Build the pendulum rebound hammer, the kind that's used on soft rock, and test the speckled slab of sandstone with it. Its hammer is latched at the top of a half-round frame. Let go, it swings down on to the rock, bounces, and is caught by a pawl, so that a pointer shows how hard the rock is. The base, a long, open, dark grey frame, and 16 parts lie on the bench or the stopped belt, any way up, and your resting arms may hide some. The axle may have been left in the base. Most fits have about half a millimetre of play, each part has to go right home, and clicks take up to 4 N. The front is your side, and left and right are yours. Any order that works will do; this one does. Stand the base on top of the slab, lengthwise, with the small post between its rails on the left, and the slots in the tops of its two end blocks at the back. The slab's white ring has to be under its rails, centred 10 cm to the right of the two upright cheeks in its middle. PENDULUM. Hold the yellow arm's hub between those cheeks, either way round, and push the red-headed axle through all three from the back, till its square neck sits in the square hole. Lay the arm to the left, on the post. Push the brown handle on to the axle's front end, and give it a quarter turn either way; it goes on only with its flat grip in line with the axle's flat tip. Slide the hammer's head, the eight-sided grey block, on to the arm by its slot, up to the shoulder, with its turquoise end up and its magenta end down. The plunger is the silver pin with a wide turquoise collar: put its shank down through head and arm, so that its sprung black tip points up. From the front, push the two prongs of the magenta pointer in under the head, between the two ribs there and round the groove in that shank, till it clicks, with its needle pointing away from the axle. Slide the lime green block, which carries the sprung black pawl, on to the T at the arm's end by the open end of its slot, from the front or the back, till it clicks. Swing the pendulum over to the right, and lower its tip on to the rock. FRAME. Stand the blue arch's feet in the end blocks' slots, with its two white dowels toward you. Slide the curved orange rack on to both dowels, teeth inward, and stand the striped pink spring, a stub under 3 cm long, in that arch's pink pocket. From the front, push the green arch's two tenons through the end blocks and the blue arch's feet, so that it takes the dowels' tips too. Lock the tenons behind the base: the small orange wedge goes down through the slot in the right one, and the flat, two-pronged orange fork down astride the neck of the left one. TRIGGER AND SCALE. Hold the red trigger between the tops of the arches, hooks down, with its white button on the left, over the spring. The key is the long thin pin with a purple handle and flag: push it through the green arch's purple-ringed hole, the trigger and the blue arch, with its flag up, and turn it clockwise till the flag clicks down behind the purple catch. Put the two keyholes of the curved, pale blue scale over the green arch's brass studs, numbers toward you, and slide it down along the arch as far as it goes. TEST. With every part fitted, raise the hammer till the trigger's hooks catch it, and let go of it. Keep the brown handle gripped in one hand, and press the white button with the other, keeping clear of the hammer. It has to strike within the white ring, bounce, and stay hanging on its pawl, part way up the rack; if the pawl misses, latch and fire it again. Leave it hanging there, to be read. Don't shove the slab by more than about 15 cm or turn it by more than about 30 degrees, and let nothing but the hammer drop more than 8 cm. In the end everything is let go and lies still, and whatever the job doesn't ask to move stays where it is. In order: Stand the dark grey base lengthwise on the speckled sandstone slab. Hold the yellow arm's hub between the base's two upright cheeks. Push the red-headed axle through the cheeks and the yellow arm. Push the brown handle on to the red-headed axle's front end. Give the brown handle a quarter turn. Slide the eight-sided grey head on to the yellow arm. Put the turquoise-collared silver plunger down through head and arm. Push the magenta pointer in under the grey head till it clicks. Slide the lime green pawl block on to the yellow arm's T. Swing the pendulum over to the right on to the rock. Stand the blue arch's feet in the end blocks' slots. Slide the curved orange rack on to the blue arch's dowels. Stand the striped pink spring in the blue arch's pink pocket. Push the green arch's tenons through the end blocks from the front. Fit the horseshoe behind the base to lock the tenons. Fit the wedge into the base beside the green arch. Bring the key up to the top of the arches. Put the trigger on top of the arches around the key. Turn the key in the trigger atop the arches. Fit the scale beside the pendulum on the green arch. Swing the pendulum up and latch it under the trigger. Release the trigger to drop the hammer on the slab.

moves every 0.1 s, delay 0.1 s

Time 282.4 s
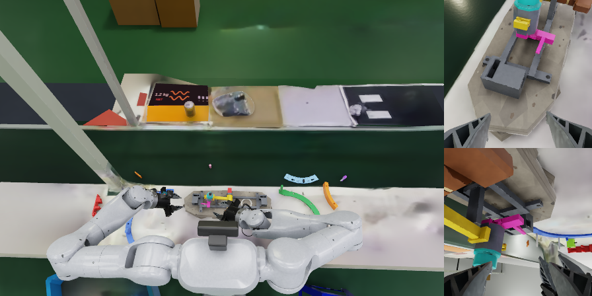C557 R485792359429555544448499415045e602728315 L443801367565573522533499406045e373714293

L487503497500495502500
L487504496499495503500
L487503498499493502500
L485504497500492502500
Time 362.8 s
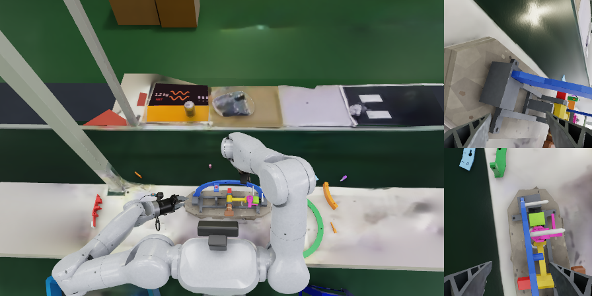C557 R525757380524597500481504402045e537646325 L451800369574554539547416526045e376727281

R512501500501504501500
R513503500501504501500e501499498
R515503500500505501500e501499499
R515503500501505500500
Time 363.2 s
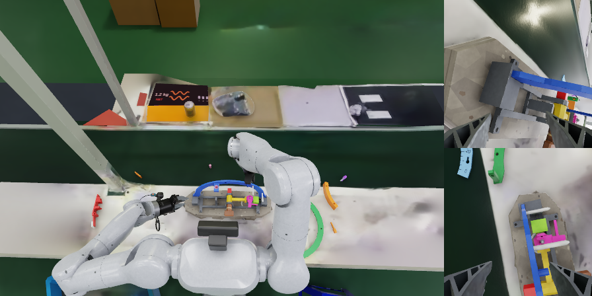C557 R531758381523597499475505403045e539646324 L451800369574554539547416526045e376727281

R514504500501505500500
R515504499501505500500
R515504499501505501500
R511504498500503501500
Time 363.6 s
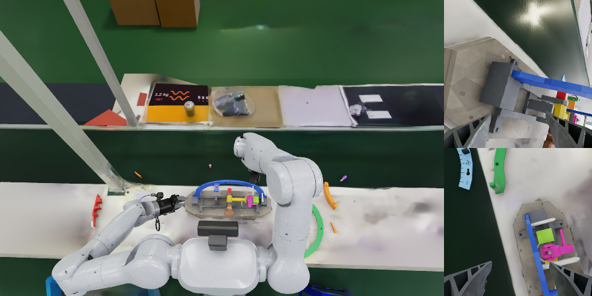C557 R536759381523597500469508405045e541646325 L451800369574554539547416526045e376727281

R511504499500503501500
R512506500500504501500
R514507499500505501500
R513507499501505501500
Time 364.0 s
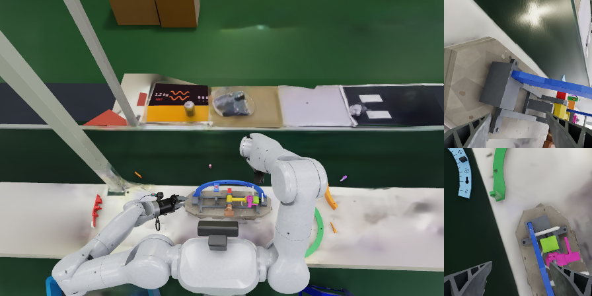C557 R541761382522597500464508407045e544646325 L451800369574554539547416526045e376727281

R513506499501505501500
R514506499500505501500
R514506499500504501500
R510505499501503501500
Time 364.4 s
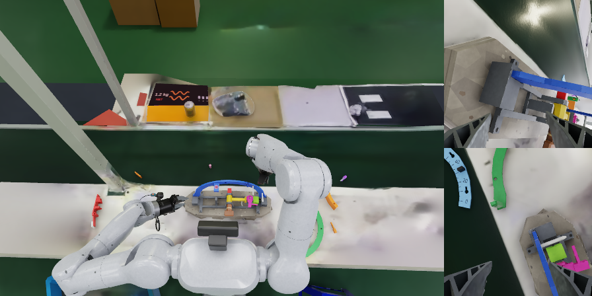C557 R547763382522598500458509410045e547647326 L451800369574554539547416526045e376727281

R510505499501504501500
R512506499500505501500
R514507499500505501500
R513507500501504501500
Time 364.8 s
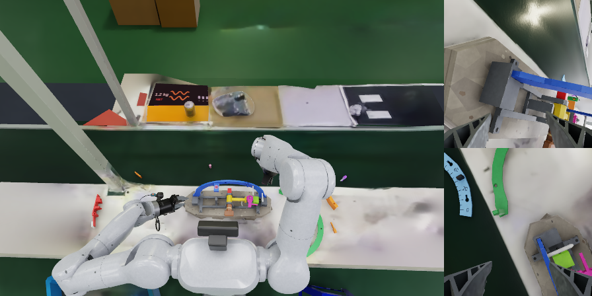C557 R552765382521598500453510413045e550648326 L451800369574554539547416526045e376727281

R513506500501504501500
R513506499500505502500
R513507500500505502500
R511505500501504501500
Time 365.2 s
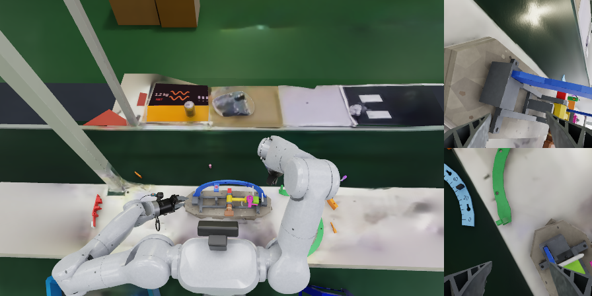C557 R557767382520598500447510416045e553649327 L451800369574554539547416526045e376727281

R511505500501504501500
R512506499501504501500
R513507500501505501500
R513506500500505501500
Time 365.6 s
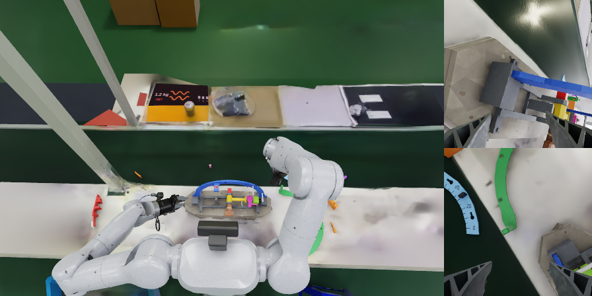C557 R562769382519598500443512419045e556650328 L451800369574554539547416526045e376727281

R513506500500505501500
R513506500501504501500
R513507500501504501500
R511505500500504501500
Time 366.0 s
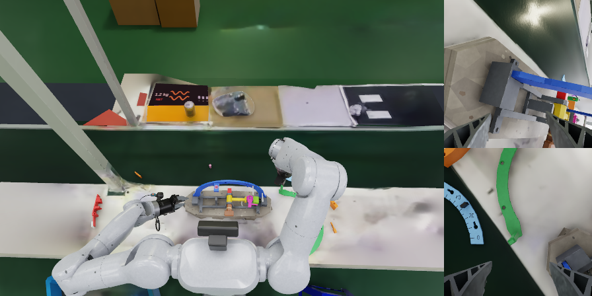C557 R567771383519598500438512423045e558651329 L451800369574554539547416526045e376727281

R511505500500504501500
R512506500501504501500
R513507500501505501500
R513506500501505501500
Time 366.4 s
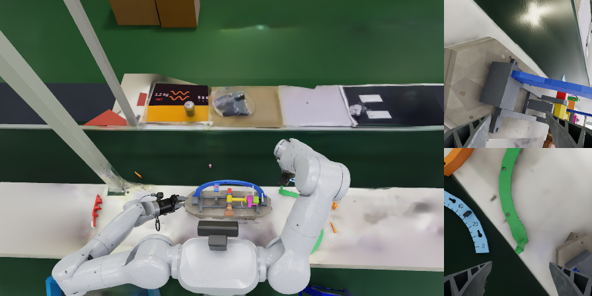C557 R572773383518598500433512426045e561653329 L451800369574554539547416526045e376727281

R514506501501505501500
R514506500501505502500
R514507500501505501500
R511506500500504501500
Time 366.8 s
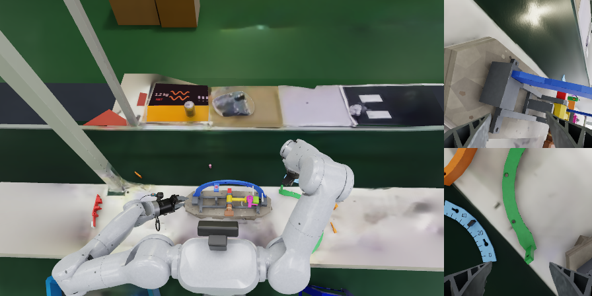C557 R578775384517598500429513431045e564655330 L451800369574554539547416526045e376727281

R510505500500504501500
R512506500501504501500
R514507500501505501500
R514507500501505501500
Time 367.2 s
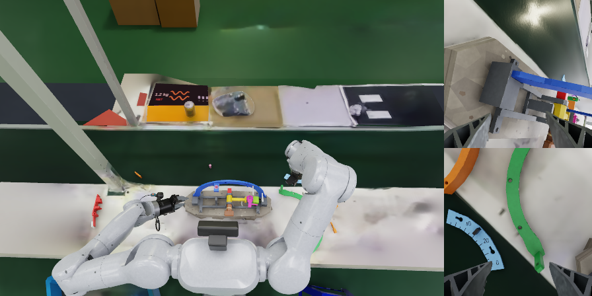C557 R583777384517599500425513435045e567657330 L451800369574554539547416526045e376727281

R514506500501505501500
R513506500500505501500
R513506500500505501500
R511506500501504501500
